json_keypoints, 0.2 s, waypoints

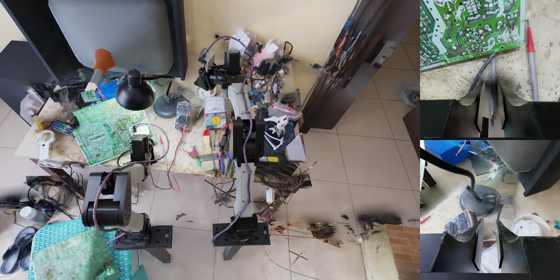R 575 -30 216, 49 82 -30, 87 -50 5, 18. L 333 193 20, 75 11 -65, 14 -99 0, 20. Camera -181 -40 948, 53 -4 -85, -4 -100 2
{"right": {"points": [516.4, -128.4, 252.3, 558.2, -20.4, 215.2, 591.3, -39.4, 217.2]}, "left": {"points": [242.9, 179.4, 97.2, 336.3, 173.0, 19.4, 330.4, 212.9, 19.6]}}

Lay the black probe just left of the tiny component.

{"right": {"points": [516.7, -128.3, 252.3, 558.6, -20.5, 215.3, 591.5, -39.3, 217.3]}, "left": {"points": [243.5, 178.7, 98.5, 338.1, 171.1, 22.3, 332.5, 211.4, 22.3]}}
